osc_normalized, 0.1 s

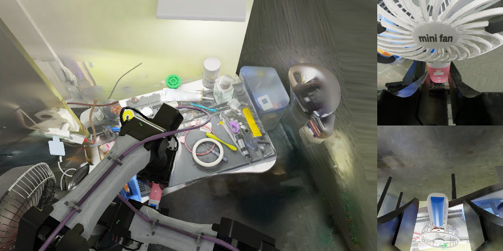R 160 150 11, 8 -2 -100, 10 99 -2, 65. L 224 126 108, 0 -3 -100, -16 -99 3, 28. Camera 51 29 846, 43 3 -90, 5 -100 -1

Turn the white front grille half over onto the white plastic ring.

[-0.005, -0.058, 0.059, 0.037, 0.010, -0.081, -0.50, 0.044, -0.050, 0.043, -0.095, -0.043, 0.077, 1.00]
